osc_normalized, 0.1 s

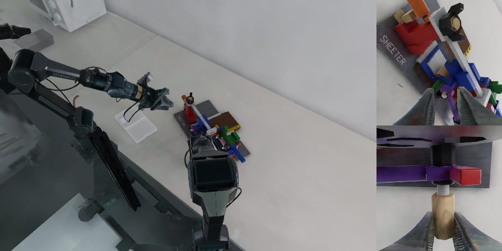R 203 -99 40, 17 11 -98, -34 -92 -16, 19. L 260 118 174, 62 -42 -67, 36 -60 71, 23. Camera -153 -356 907, 44 39 -81, 67 -75 0

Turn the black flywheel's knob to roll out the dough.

[0.002, 0.001, -0.001, 0.000, 0.000, 0.000, 1.00, 0.000, 0.000, 0.000, 0.000, 0.000, 0.000, 0.51]
